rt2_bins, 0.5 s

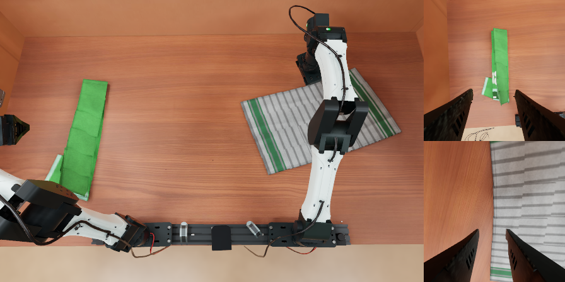R 515 -310 83, 13 -19 -97, -95 -29 -7, 45. L 257 513 288, 45 -4 -89, -7 -100 1, 62. Camera 12 12 890, 32 1 -95, 0 -100 -1

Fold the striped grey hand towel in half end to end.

0 132 135 127 128 128 128 126 128 128 128 128 128 128 81
